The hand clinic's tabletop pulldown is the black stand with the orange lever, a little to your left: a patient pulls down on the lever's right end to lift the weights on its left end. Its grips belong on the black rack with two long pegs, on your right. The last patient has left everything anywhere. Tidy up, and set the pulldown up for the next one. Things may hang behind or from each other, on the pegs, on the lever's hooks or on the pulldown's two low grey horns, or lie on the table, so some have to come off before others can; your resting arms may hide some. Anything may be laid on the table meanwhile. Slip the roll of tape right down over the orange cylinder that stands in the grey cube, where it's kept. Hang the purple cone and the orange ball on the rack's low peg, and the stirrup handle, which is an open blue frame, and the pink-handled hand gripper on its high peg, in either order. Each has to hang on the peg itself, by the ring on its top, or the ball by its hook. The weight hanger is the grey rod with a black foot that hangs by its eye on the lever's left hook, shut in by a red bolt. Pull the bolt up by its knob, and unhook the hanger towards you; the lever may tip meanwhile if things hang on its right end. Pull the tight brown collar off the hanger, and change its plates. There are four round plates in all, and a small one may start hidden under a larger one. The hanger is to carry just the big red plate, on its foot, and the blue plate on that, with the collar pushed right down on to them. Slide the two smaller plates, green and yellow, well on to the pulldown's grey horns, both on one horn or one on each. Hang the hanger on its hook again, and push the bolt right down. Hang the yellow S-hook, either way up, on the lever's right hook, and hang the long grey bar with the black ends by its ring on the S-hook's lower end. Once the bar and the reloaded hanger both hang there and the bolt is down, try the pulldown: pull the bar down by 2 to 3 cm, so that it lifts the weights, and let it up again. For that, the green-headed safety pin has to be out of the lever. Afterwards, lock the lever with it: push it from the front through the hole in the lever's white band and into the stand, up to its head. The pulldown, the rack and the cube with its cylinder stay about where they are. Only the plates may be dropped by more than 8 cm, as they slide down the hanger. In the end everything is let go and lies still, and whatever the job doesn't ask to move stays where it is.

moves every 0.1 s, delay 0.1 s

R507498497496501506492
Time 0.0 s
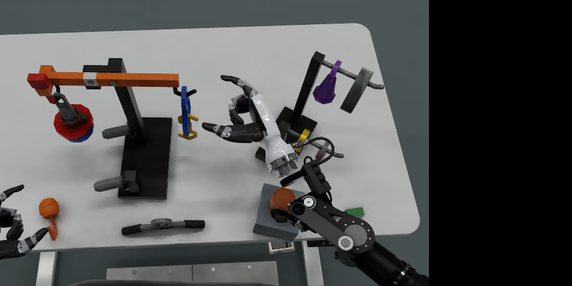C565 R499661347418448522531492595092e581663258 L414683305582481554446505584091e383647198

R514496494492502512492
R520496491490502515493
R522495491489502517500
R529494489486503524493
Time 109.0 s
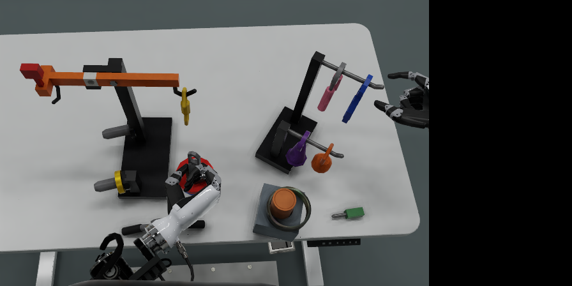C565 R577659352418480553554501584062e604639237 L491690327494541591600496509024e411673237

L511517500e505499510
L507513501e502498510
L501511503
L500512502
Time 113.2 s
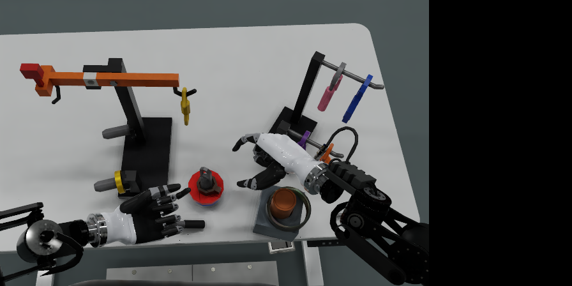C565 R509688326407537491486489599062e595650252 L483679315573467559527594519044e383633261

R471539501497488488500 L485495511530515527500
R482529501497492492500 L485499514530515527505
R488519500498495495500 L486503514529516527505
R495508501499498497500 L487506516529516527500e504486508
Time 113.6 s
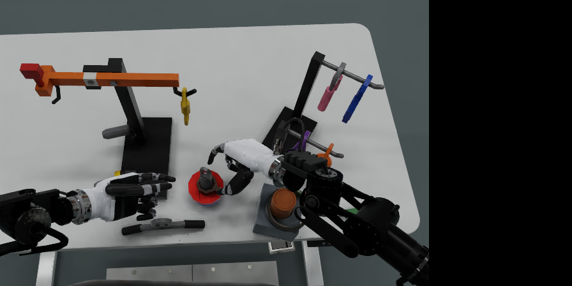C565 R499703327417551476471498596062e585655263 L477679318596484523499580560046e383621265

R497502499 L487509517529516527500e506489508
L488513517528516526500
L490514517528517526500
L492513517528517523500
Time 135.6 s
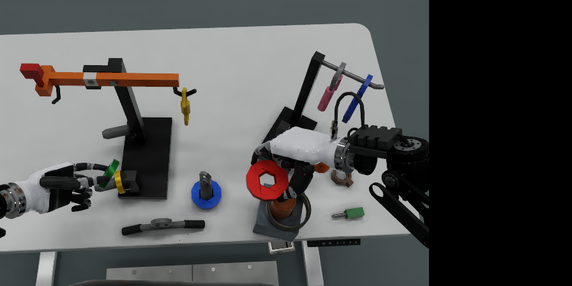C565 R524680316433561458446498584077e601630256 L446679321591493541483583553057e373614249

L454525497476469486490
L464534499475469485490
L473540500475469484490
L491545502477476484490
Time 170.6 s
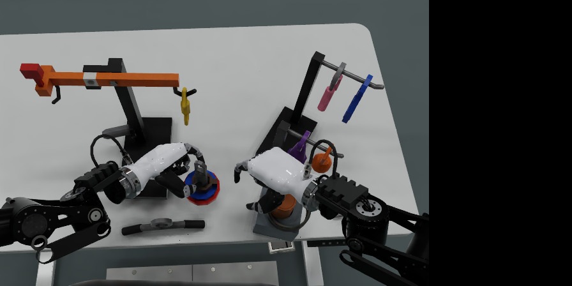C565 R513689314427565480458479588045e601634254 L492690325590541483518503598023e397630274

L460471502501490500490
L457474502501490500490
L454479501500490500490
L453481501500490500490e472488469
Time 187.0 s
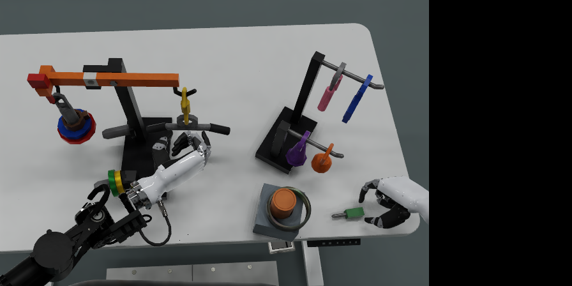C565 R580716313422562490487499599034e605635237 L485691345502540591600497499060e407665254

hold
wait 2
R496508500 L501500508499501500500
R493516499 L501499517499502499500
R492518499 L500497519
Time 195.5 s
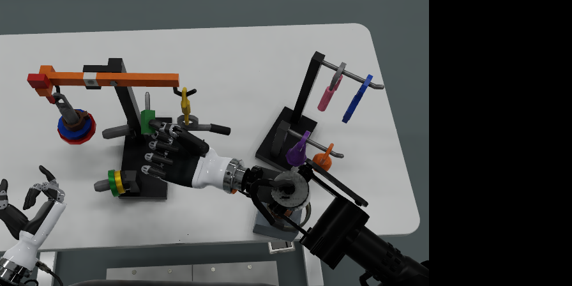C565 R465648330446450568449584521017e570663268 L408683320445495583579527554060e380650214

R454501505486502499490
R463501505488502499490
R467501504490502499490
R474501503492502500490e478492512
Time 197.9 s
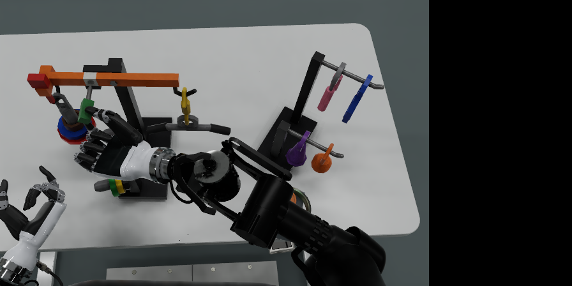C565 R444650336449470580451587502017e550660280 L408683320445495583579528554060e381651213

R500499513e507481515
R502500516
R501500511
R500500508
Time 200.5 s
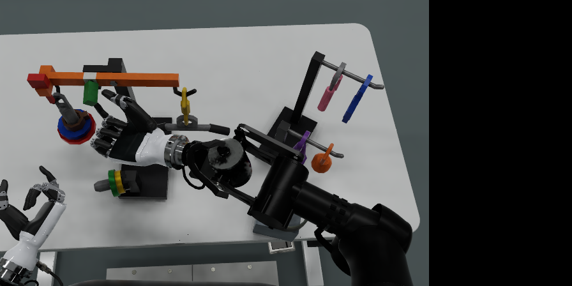C565 R452654341453465581450586508042e559655281 L408683320445495583579528554060e381651213

R531523469508513506500
R530524466508513507500
R530524466508513508500
R528523469507512507500
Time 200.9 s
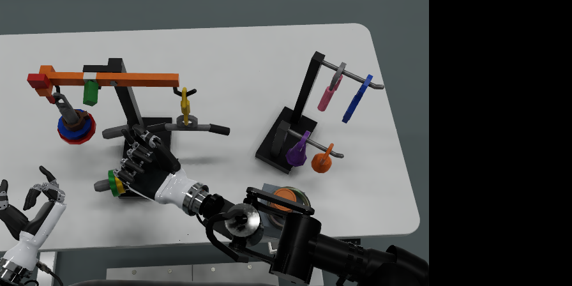C565 R463660330471451582446579527042e566664269 L408683320445495583579528554060e381651213

R525523471506511506500
R518516479504508504500
R511513486502505502500
R504504494501502502500e498508484
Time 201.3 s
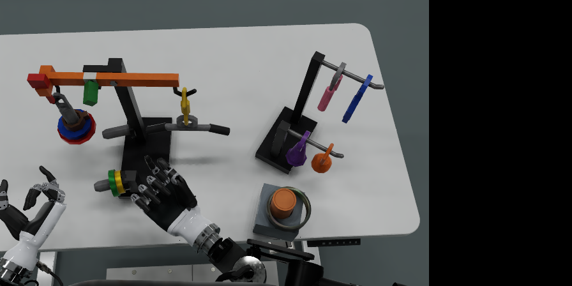C565 R472667320486443581445572542043e569671257 L408683320445495583579528554060e381651213

R500503497e497506489
hold
hold
hold
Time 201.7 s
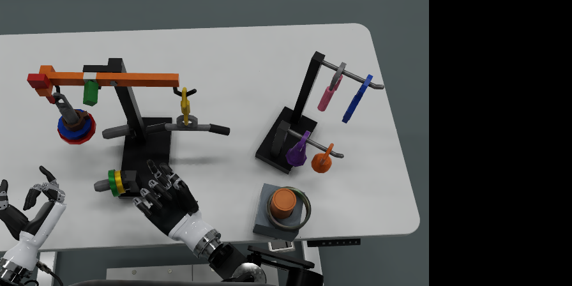C565 R473668319487442581445572543043e569673254 L408683320445495583579528554060e381651213

hold
hold
hold
hold
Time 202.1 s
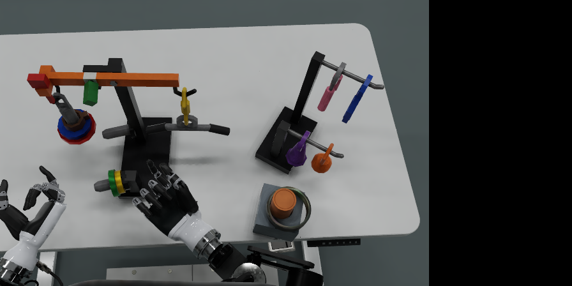C565 R473668319487442581445572543043e569673254 L408683320445495583579528554060e381651213

hold
hold
hold
hold
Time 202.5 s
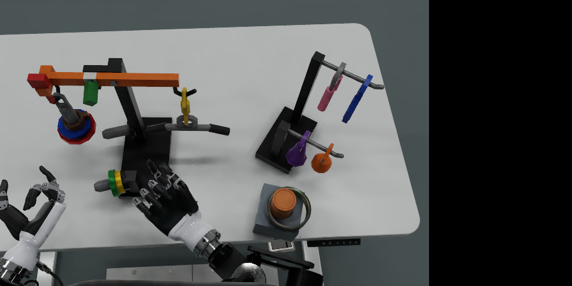C565 R473668319487442581445572543043e569673254 L408683320445495583579528554060e381651213

hold
hold
hold
hold
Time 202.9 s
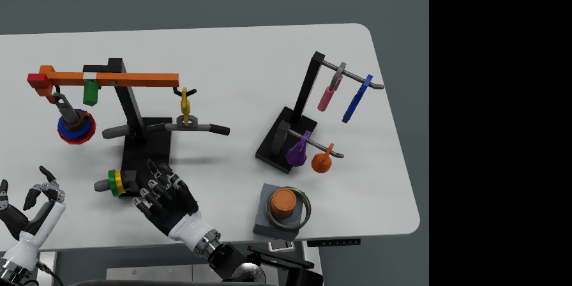C565 R473668319487442581445572543043e569673254 L408683320445495583579528554060e381651213

done
